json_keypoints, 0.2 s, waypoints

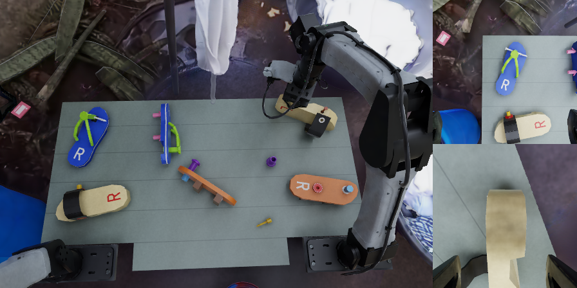R 425 -249 179, 0 -2 -100, 91 -41 1, 65. L 277 381 460, 47 0 -88, 2 -100 1, 98. Camera 55 3 883, 31 -3 -95, -3 -100 2
{"right": {"points": [424.4, -246.2, 299.4, 385.7, -231.7, 179.0, 463.5, -266.2, 179.9]}, "left": {"points": [220.6, 381.2, 566.0, 278.4, 322.3, 460.7, 276.2, 440.5, 459.7]}}

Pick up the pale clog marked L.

{"right": {"points": [426.3, -248.7, 297.5, 386.7, -230.7, 177.6, 464.6, -267.7, 177.4]}, "left": {"points": [220.6, 381.2, 566.1, 278.4, 322.3, 460.8, 276.3, 440.4, 459.9]}}
